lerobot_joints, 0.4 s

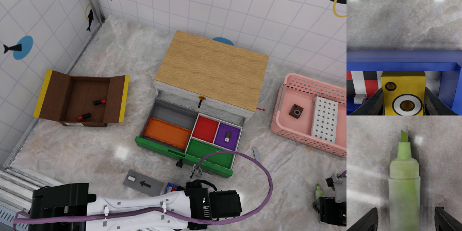R joints -24 104 59 -38 -7 -41, 309 -428 19, 17 5 -98, 28 -96 0, 50. L joints -66 117 84 -55 -3 -65, 173 -41 38, 7 0 -100, 0 -100 0, 33. Camera 144 0 753, 36 14 -92, 35 -94 0
{"right_j1.pos": -23.9, "right_j2.pos": 103.7, "right_j3.pos": 59.4, "right_j4.pos": -38.0, "right_j5.pos": -6.8, "right_j6.pos": -40.9, "right_grip.pos": 54, "left_j1.pos": -65.7, "left_j2.pos": 117.5, "left_j3.pos": 84.0, "left_j4.pos": -54.9, "left_j5.pos": -3.0, "left_j6.pos": -64.6, "left_grip.pos": 36}

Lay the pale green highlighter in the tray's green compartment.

{"right_j1.pos": -23.5, "right_j2.pos": 104.1, "right_j3.pos": 59.6, "right_j4.pos": -38.1, "right_j5.pos": -6.2, "right_j6.pos": -40.1, "right_grip.pos": 50, "left_j1.pos": -65.5, "left_j2.pos": 119.1, "left_j3.pos": 84.4, "left_j4.pos": -54.8, "left_j5.pos": -2.8, "left_j6.pos": -64.4, "left_grip.pos": 23}
